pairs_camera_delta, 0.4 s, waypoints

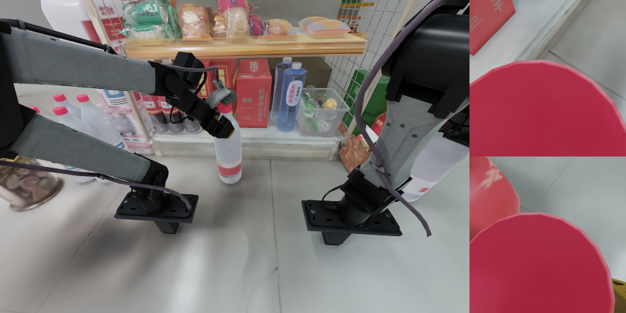R 590 -51 466, 65 30 70, 45 59 -67, 76. L -33 -99 555, 63 29 72, 50 56 -66, 76. Camera 549, -4 -74 -67

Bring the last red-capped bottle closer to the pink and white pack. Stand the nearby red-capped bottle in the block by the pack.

R: position x=+8 y=-16 z=-8 rotation rx=+1.5 ry=+2.2 rz=-2.6 grip=-40 | L: position x=+5 y=-14 z=-6 rotation rx=+2.9 ry=+1.9 rz=-1.3 grip=-41
